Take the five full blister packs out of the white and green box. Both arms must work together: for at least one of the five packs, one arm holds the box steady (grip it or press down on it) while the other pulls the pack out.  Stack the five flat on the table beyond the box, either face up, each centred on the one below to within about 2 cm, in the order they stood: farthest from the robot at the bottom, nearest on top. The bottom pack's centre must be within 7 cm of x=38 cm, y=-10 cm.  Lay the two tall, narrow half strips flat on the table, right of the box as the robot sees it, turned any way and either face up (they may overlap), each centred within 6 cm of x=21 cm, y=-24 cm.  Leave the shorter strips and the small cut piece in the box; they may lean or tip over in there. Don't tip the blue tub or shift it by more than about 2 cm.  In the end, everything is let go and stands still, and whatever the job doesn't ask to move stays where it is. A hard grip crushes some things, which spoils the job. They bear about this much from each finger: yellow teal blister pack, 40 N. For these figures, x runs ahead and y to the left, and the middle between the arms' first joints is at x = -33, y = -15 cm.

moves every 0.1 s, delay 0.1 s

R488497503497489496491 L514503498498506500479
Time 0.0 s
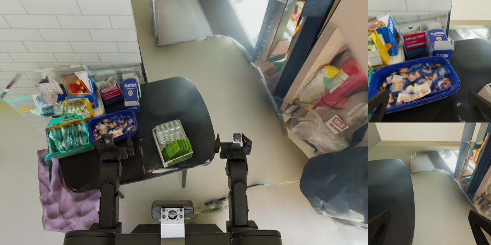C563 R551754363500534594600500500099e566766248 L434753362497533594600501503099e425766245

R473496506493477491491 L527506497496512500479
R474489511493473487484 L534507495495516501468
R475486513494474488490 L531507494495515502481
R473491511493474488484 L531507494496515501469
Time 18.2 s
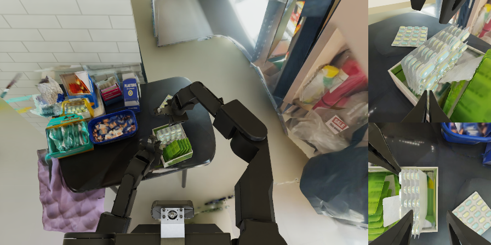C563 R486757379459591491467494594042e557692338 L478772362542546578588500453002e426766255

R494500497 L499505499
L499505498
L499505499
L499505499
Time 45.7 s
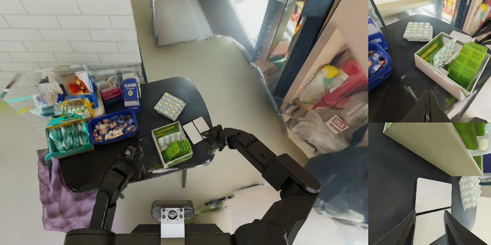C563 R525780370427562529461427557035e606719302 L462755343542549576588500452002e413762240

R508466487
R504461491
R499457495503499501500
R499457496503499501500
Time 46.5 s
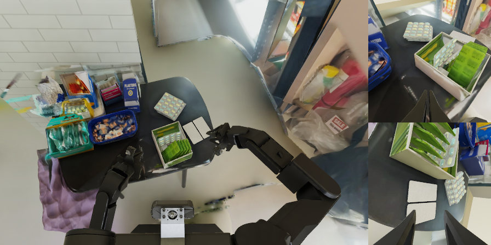C563 R529762364427562529461427556035e615711297 L462755343542549576588500452002e413762240

R498497500
R498497500
R499498501
hold
hold
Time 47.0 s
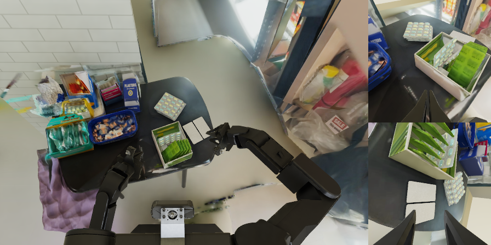C563 R529762365427562530461427556035e615711297 L462755343542549576588500452002e413762240

hold
hold
hold
hold
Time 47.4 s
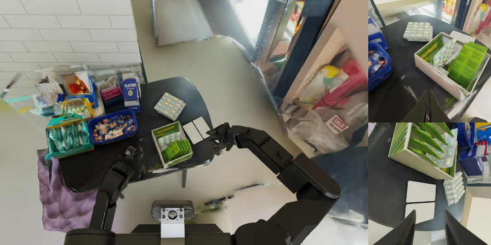C563 R529762365427561530461427556035e615711297 L462755343542549576588500452002e413762240

hold
hold
hold
hold
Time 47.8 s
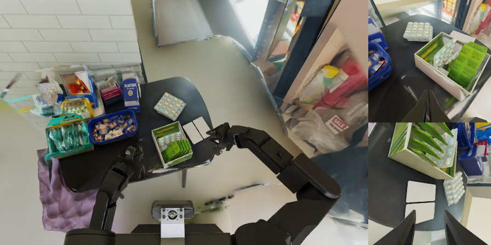C563 R529762365427561530461427556035e615711297 L462755343542549576588500452002e413762240

hold
hold
hold
hold
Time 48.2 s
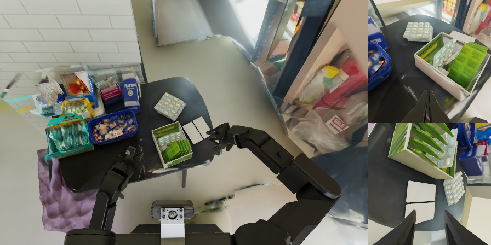C563 R529762365427561530461427556035e615711297 L462755343542549576588500452002e413762240

done
